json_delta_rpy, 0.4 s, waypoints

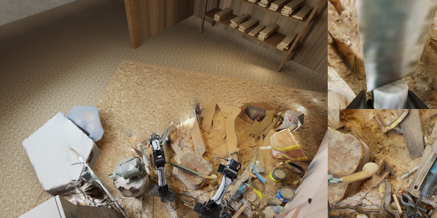R 275 -240 329, 47 -1 -88, -1 -100 0, 98. L 366 397 39, 17 -9 -98, 8 -99 10, 34. Camera -429 22 1846, 57 23 -79, 37 -93 0

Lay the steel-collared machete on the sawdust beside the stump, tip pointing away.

{"right": {"position": {"x": 0.0, "y": 0.1, "z": 0.1}}, "left": {"position": {"x": 15.8, "y": 23.3, "z": -139.9}, "rotation": {"roll": -1.8, "pitch": -3.9, "yaw": 7.0}, "grip": 0.00}}
